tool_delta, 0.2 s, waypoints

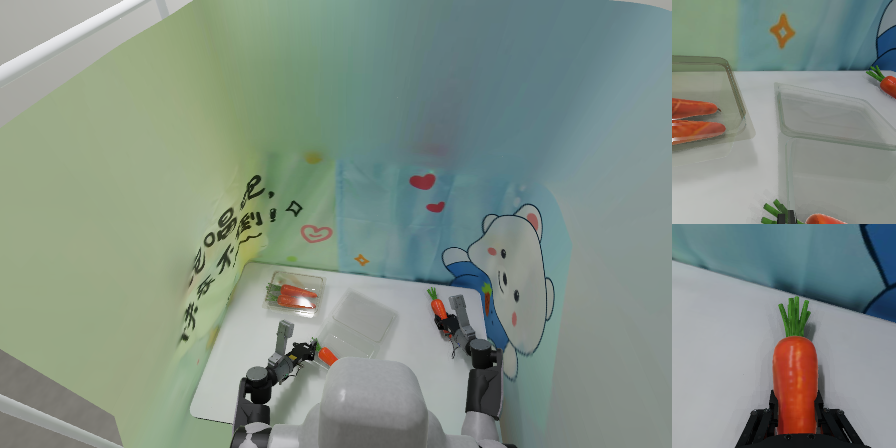R 389 1185 564, -16 63 76, 98 0 20, 30. L -87 1162 452, 55 53 65, 83 -25 -50, 2. Camera 1208, -1 76 65, 100 1 0

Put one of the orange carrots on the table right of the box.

R498500502500500500470 L500500500500500500498
